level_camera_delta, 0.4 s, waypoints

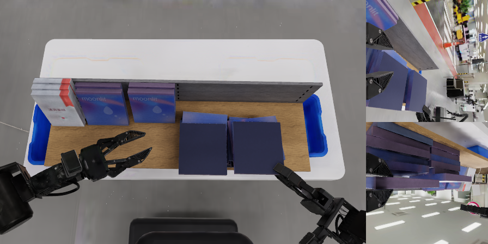R 274 789 105, -75 0 66, 0 -100 -1, 19. L -104 688 161, 86 27 44, 42 12 -90, 37. Camera 1002, 0 95 30, 100 0 0

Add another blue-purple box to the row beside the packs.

R445432562500525500481 L546503507542501519502
